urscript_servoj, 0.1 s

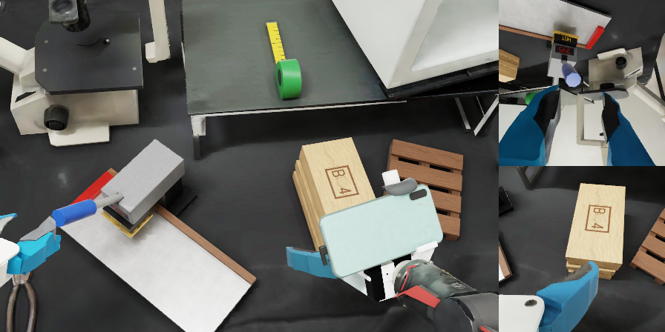R joints 7 53 -42 12 40 122, 302 -211 162, 69 15 -71, 21 -98 -1, 124. L joints 16 60 -68 -28 66 -1, 341 204 253, 67 -33 -67, 44 90 0, 40. Camera 3 5 918, 50 -12 -85, -15 -99 6
servoj([0.1152, 0.9212, -0.7288, 0.2077, 0.6910, 2.1271]) # right
rq_move(6) # right
servoj([0.2720, 1.0513, -1.1902, -0.4956, 1.1464, -0.0146]) # left
rq_move(175) # left

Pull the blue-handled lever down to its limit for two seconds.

halt
